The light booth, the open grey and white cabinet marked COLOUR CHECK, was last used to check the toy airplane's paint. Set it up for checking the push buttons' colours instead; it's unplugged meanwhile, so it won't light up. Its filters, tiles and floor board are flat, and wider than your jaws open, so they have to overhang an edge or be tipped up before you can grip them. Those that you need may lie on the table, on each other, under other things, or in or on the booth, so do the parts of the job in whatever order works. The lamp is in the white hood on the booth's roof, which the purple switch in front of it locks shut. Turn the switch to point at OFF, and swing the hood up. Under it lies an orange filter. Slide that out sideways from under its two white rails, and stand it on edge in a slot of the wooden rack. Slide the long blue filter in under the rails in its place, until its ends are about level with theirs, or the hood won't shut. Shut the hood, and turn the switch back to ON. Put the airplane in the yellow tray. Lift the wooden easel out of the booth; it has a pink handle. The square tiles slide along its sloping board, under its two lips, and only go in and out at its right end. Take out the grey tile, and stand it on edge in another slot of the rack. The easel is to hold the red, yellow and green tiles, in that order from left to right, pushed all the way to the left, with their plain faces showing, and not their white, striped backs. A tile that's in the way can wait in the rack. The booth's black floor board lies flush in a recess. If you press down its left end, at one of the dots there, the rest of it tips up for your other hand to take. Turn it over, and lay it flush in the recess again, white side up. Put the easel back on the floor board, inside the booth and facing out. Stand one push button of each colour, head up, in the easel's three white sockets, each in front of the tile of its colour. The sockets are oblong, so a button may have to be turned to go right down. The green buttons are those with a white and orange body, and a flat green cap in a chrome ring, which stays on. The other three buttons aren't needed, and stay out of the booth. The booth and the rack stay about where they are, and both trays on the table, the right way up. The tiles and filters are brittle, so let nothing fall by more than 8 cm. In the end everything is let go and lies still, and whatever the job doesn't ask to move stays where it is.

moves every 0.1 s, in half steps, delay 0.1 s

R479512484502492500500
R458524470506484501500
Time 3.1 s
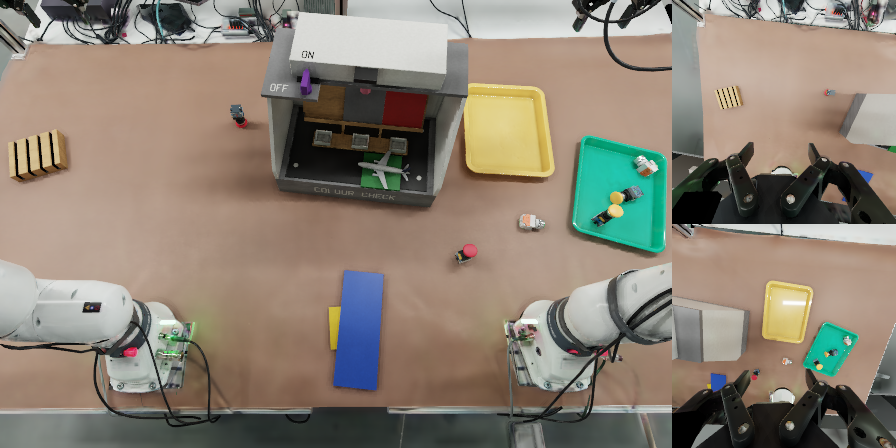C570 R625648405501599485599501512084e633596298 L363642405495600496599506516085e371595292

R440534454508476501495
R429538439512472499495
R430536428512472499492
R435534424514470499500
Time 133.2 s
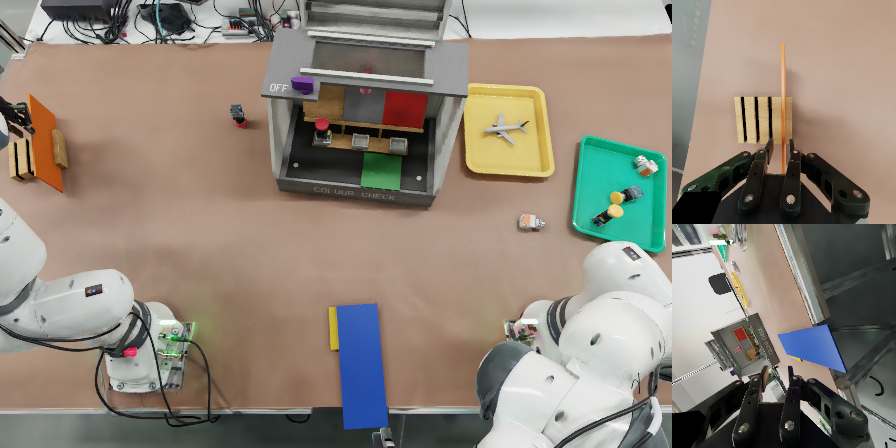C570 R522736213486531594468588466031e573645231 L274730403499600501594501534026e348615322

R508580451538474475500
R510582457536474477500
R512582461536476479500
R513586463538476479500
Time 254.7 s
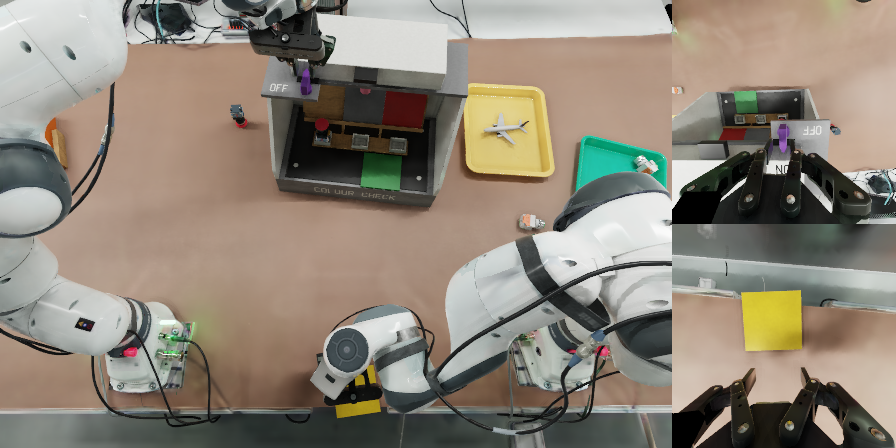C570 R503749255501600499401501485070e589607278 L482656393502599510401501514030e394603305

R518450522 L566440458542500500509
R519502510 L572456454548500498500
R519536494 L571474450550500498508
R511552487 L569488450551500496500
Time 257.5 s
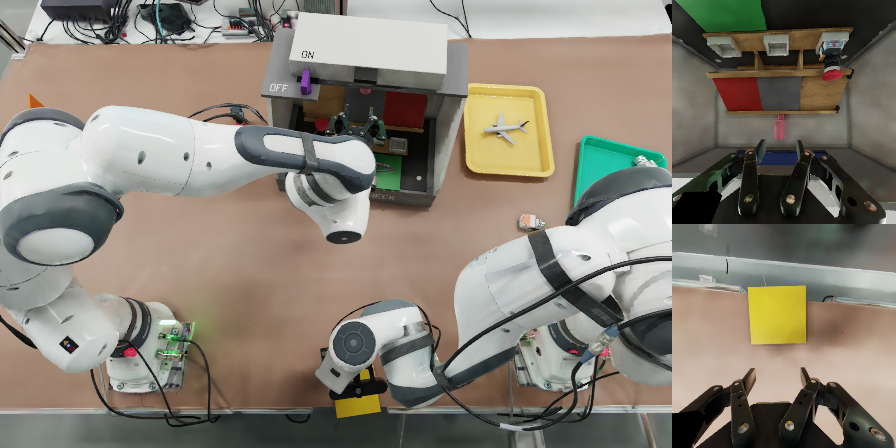C570 R506753256500600500401500485070e589607278 L510690395511519597401499512051e410609303

L511504529
L511504529
L513506529
L512506525
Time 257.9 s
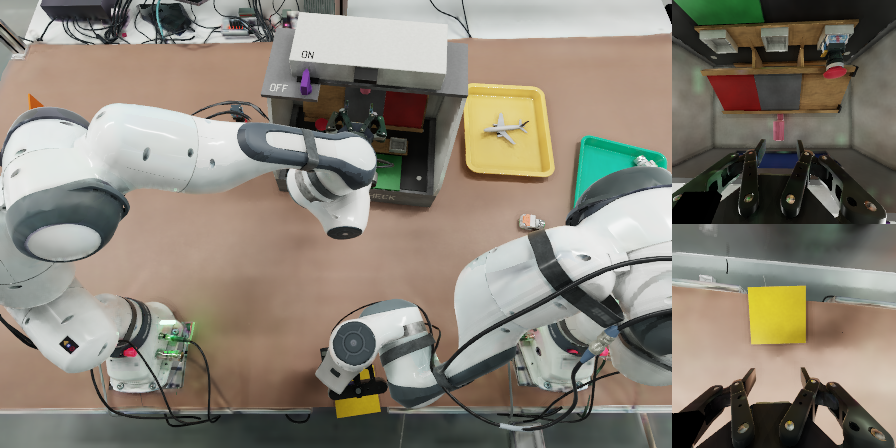C570 R506753256500600500401500485070e589607278 L510690398511518598401499511051e410610304

L512508521
L513506515
L511506513
L511506513
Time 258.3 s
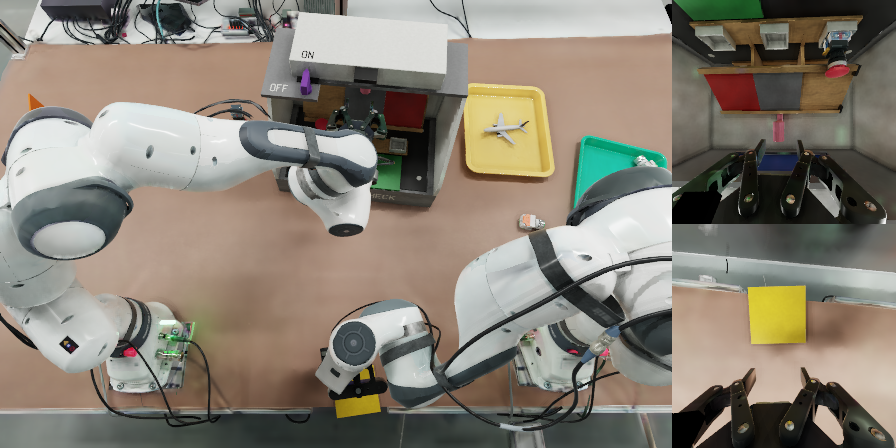C570 R506752257500600500401500485070e589607278 L511690399511518598401499511051e411611305

L511506511
L509506511
L507504507
L506502503
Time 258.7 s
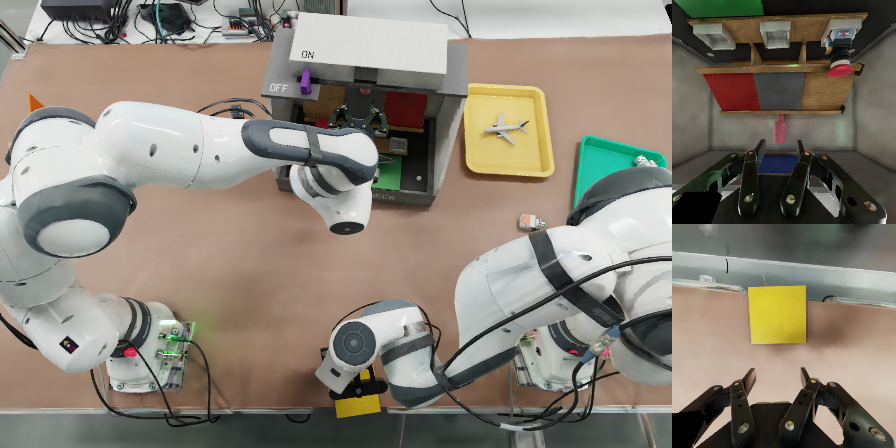C570 R506752257500600500401500485070e589607278 L512691401511518598401499511051e412611305

hold
L502498496
L498496498
L496498498
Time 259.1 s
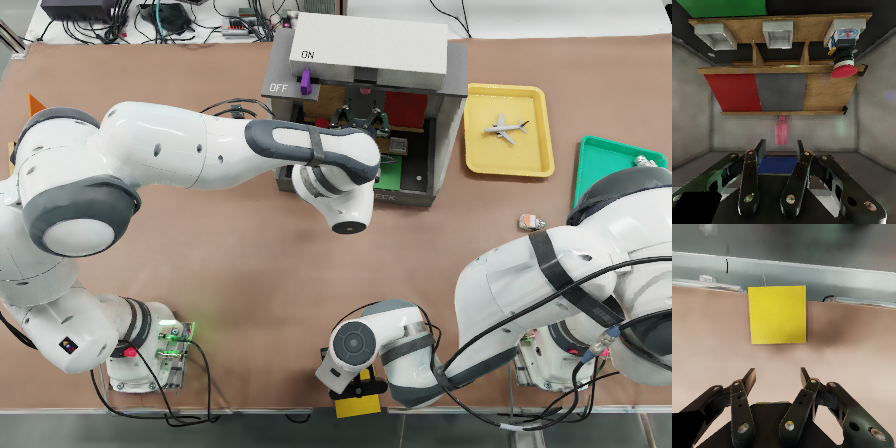C570 R506752257500600500401500485070e589607278 L512691401511518598401499511051e412612306

L496498500
L496498500
L496498500
L496498500
L496498498
R501516494 L496498498
R501532486 L496498498
R502546480 L496498498
R498556476 L496498498
R492556473 L496498498
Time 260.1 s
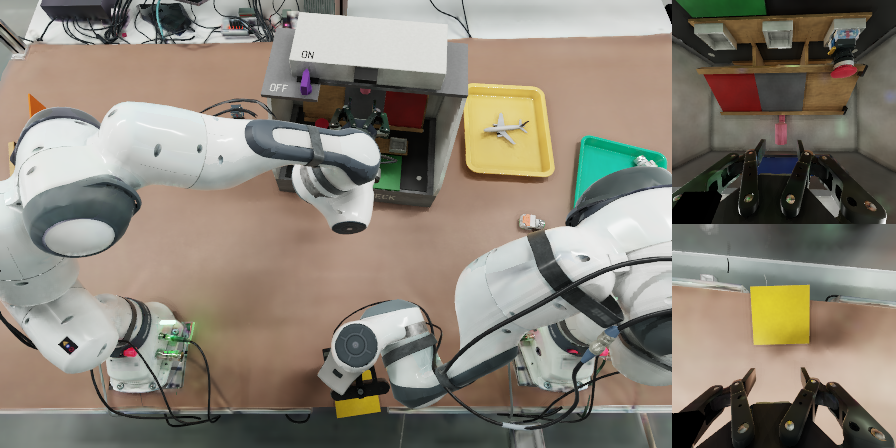C570 R507755256501600500401501485070e589607278 L512691401511518598401499511051e412612306

R488554477 L496498498
R486550481 L496498498
R483546486 L496498498
R481538488 L496498498
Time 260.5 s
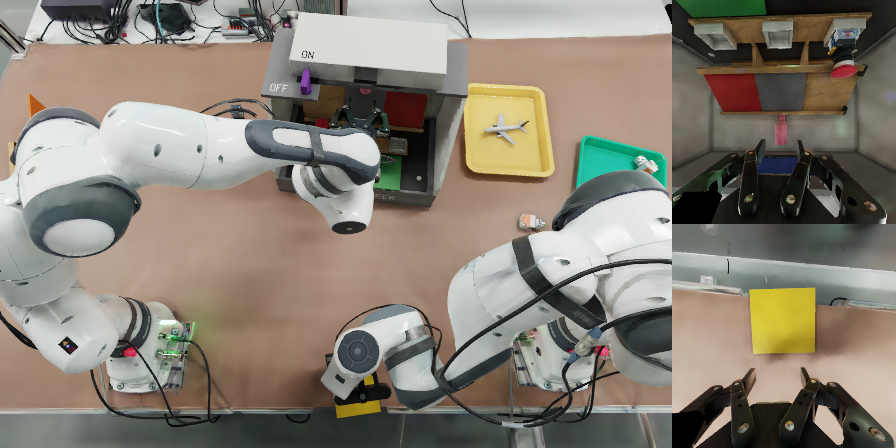C570 R509760253501600500401501484070e586609278 L512691401511518598401499511051e412612306

R481534490 L496498498
R479532490
R479532490
R479534490
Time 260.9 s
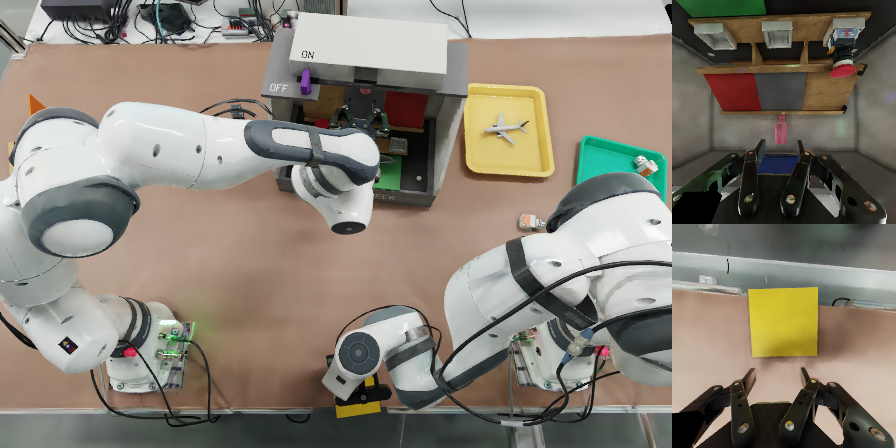C570 R509761253501600500401501485070e585610278 L512691401511518598401499511051e412612305

R479536490
R479536490
R477534492
R477530492
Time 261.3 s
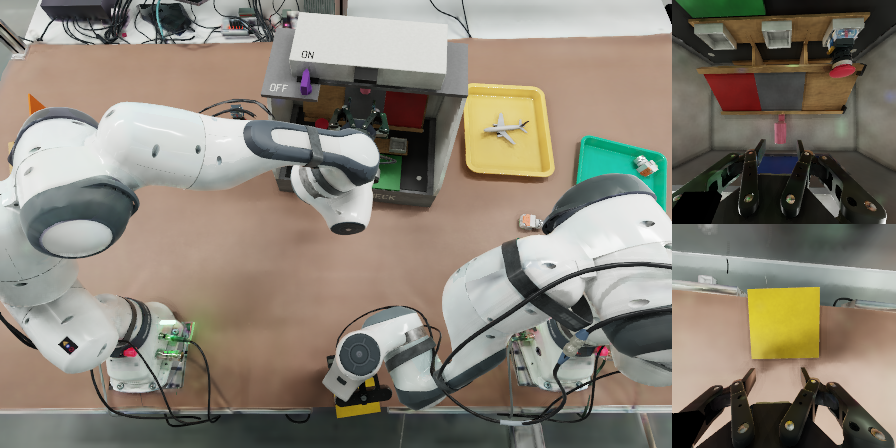C570 R509762252501600500401501485070e584611278 L512691400511518598401499512051e412611305

R476526494
R476524494
R476524494
R476524494
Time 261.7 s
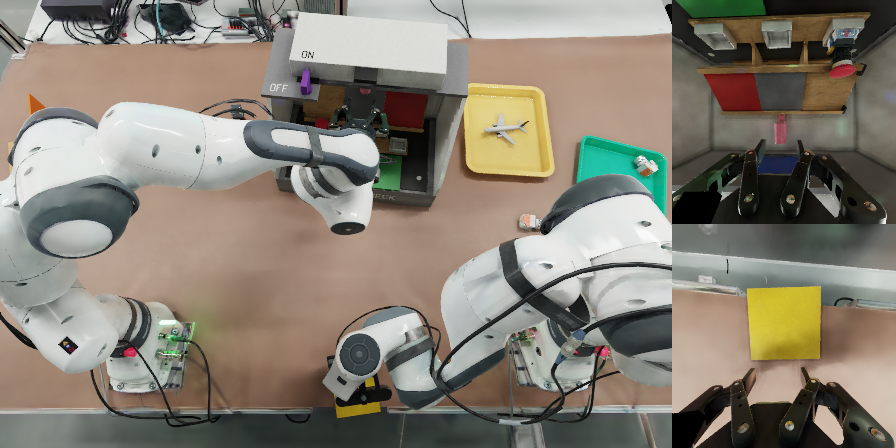C570 R509763252501600500401501485070e583612278 L512691400511518598401499512051e412611305

R479522492
R484518495
R490510497
R500500500
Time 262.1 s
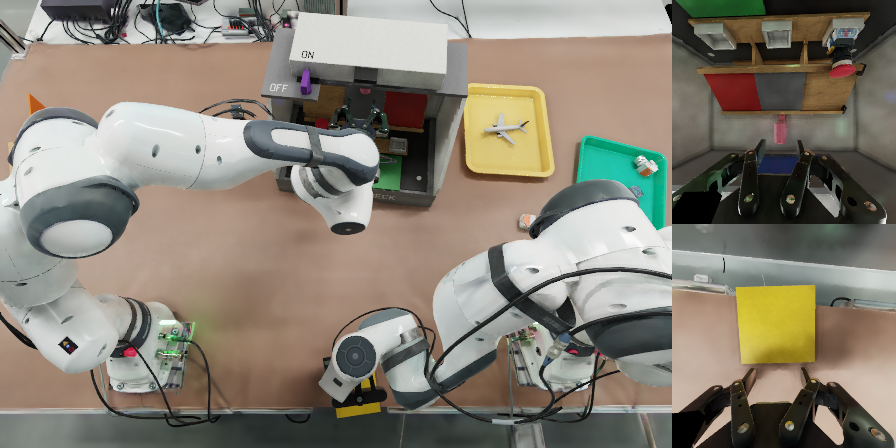C570 R506765251500600499401500485070e581613278 L512691400511518598401499511051e412611305

R500500500
hold
hold
hold
hold
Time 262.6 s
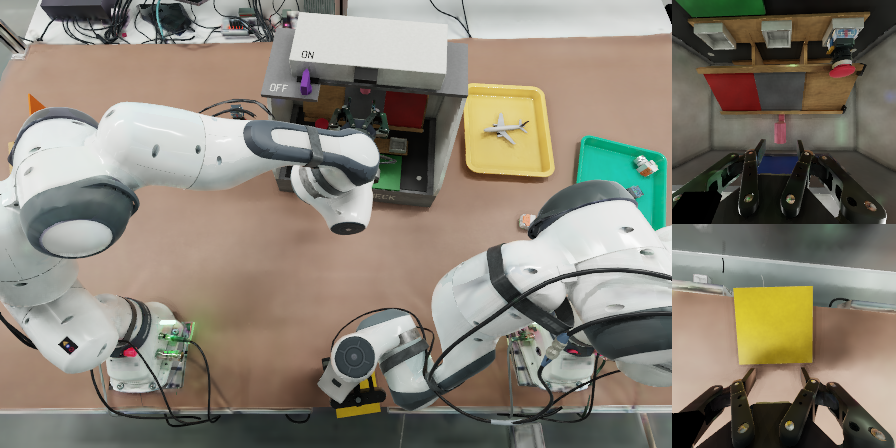C570 R506765251500600499401500485070e580613277 L512691401511517598401499511051e412611305

R504498500
R506498501
R506498501
R506498501
R507498495
R509498489
R510498483
R510498479
R510498481
R510498483
R510498483
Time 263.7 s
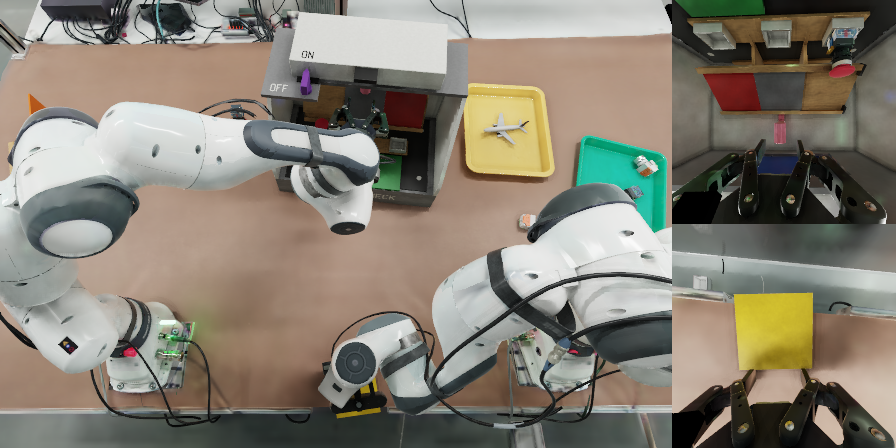C570 R506765248500600500401499485070e580614276 L512691401511517598401499511051e412611305

R509498485
R507498489
R507498493
R507498495
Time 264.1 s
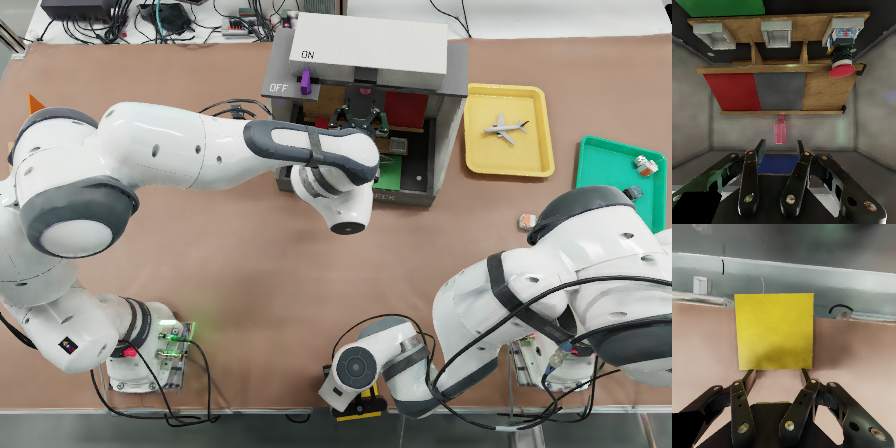C570 R506765247500600500401499485070e580614276 L512691401511517598401499511051e412611305

R506498497
R506498497
R506498497
R506498497
R506498497
R506498497
R506498501
R504498502
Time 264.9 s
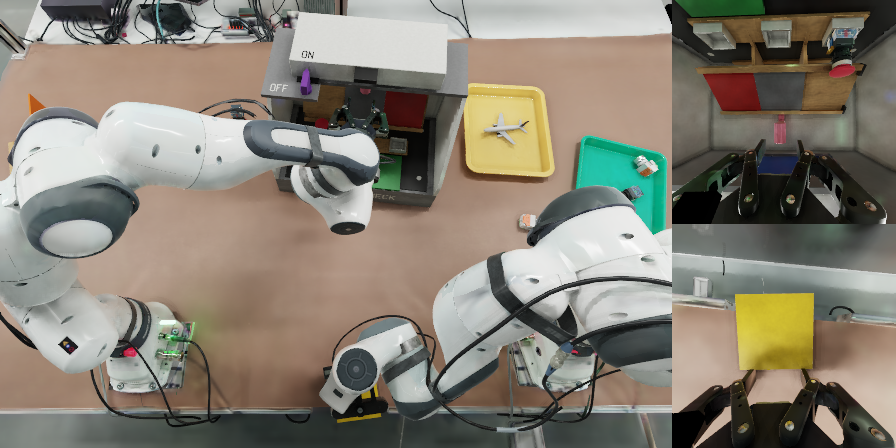C570 R507765246500600499401500485070e580614276 L512691401511517598401499511051e412612306

R504498504
R504498504
R504498504
R504498504
R504498504
R504498504
R504498504
R504498504
R504498504 L509500513
R504498504 L516498524502498498500
R502498502 L517500540
L518506550
L515510558
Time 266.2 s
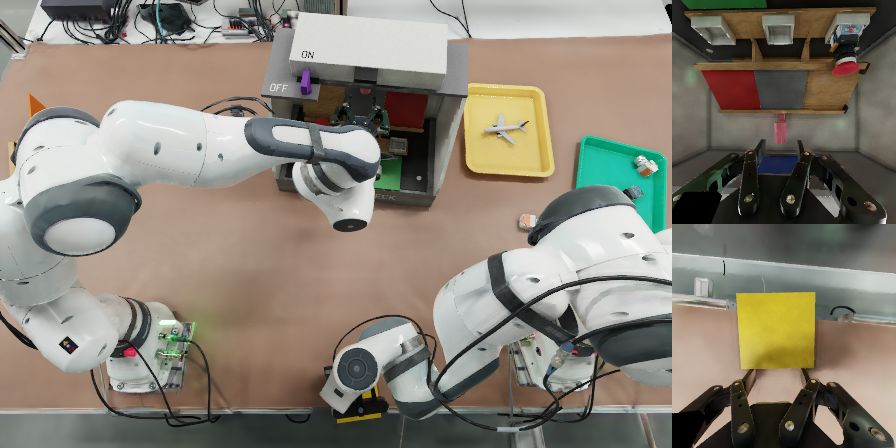C570 R507765247500600500401500485070e581613276 L512691404509517598400501509051e413613307

L517510558
L518506544
L523504538504506504500
L523502534504508504500
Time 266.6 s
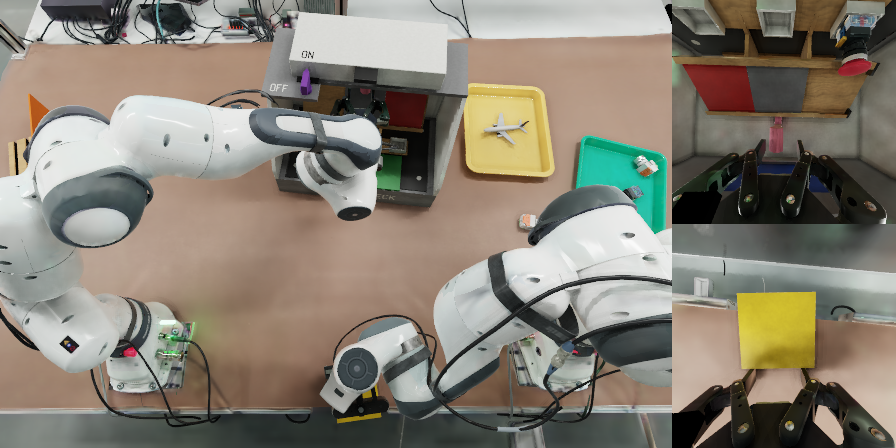C570 R507765247500600500401500485070e581613276 L512692410507518598400502507051e414615310

L523500532504508504500
L522500526503508506500
L520498526503508506500
L522498526503508506500
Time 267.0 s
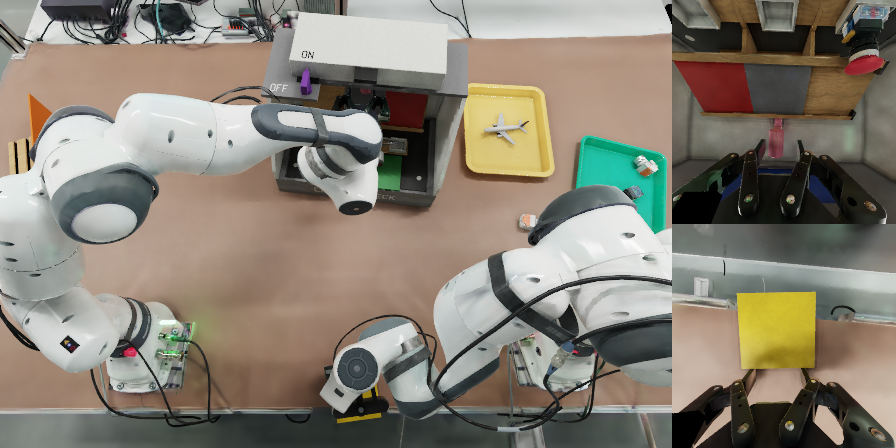C570 R507765247500600500401500485070e581613276 L512693413507518598400502507051e415617311

L522498526503508506500
L522500528503508506500
L520500524503508506500
L518500518504508504500
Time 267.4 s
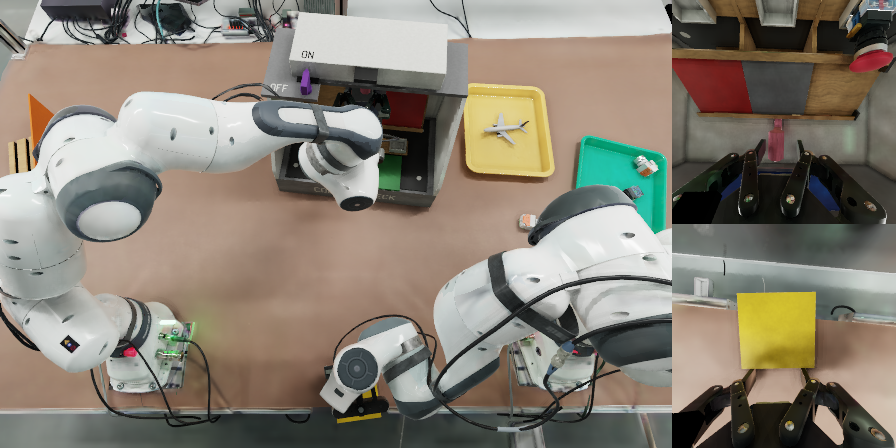C570 R507765247500600500401500485070e581613276 L513693415507518598400502507051e415618312

L519498514504508504500
L519496510504508504500
L519496510503508506500
L517496510503508506500
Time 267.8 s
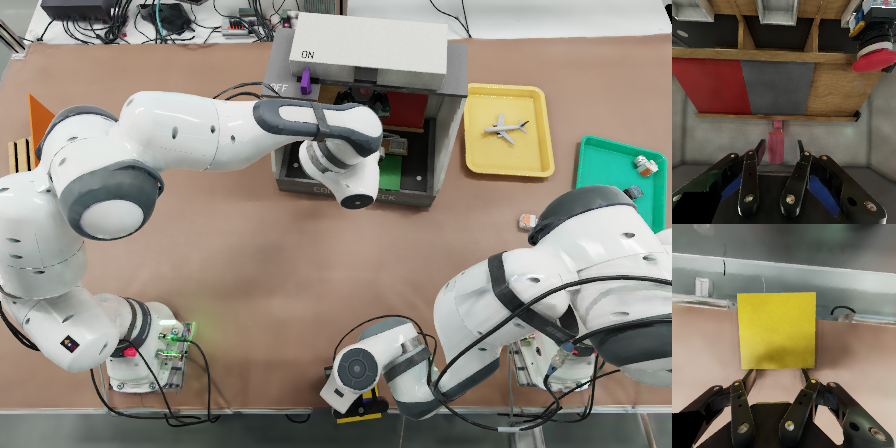C570 R507765246500600500401500485070e581613276 L513693416508518598400502507051e415619313

L513498507504506504500
L510500505504504502500
L506500501
L504500498
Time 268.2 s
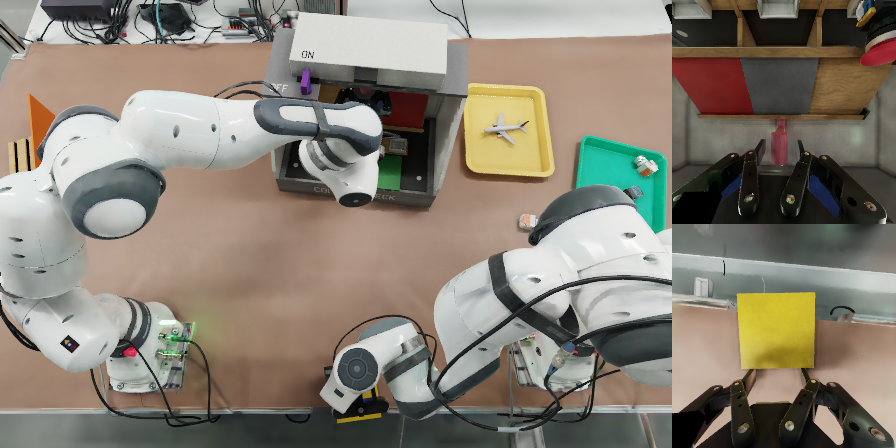C570 R507765246500600500401500485070e581613276 L515693417510517598401500510051e415619313

L504498496
L502496496
L500496498
hold
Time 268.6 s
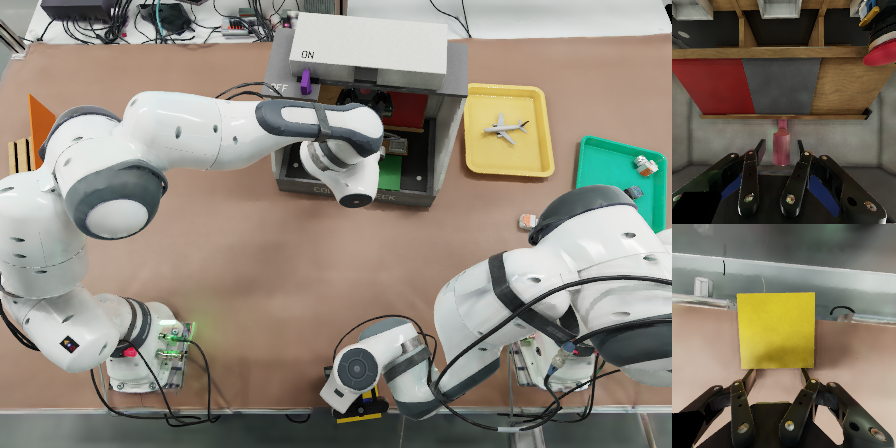C570 R507765246500600500401500485070e581613276 L515693417510516598401500511051e416619313

hold
hold
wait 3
L498498498498500500460
L498498498498500500460
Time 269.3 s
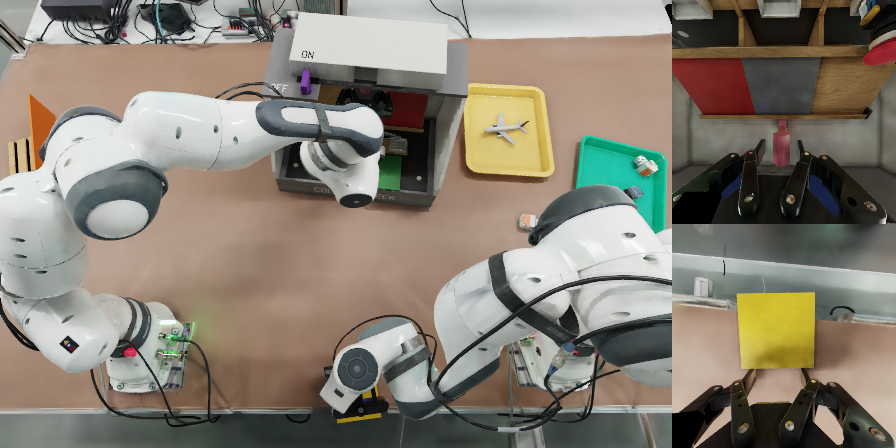C570 R507765246500600500401500485070e581613276 L515693417510516598401500510043e416619313

L498498498498500500460
L498498498498500500465
L498500498498500500474
L498500498498500500474
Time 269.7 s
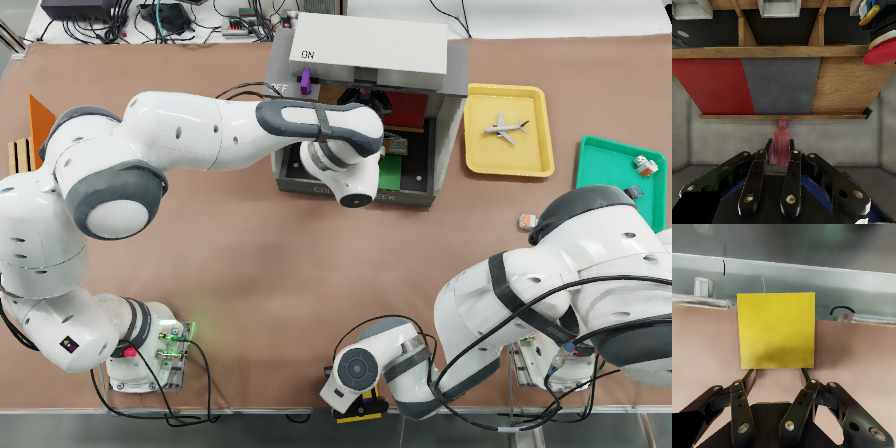C570 R507765246500600500401500485070e581613276 L515693417510516598401500511026e416619313

L498500498498500500474
hold
hold
hold
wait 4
